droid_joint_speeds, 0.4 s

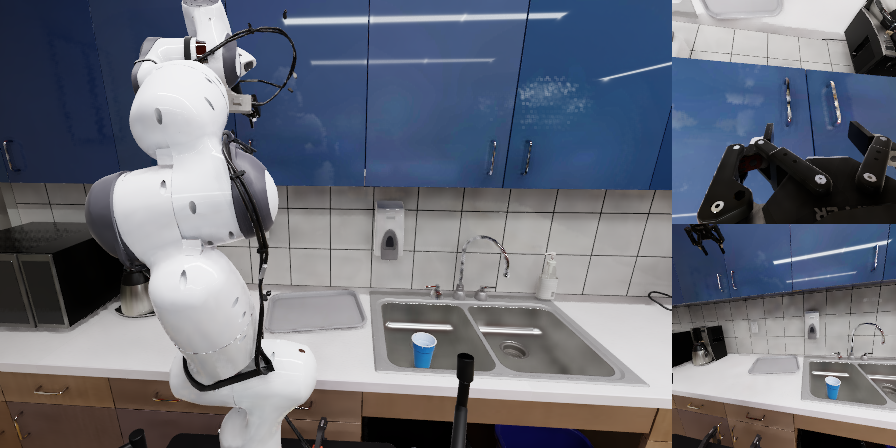R joints -1 -28 13 -94 3 115 3, 488 154 765, 74 12 -66, -15 99 0, 87. Camera -454 -185 736, 96 5 -27, 5 -100 0

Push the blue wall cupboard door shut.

done
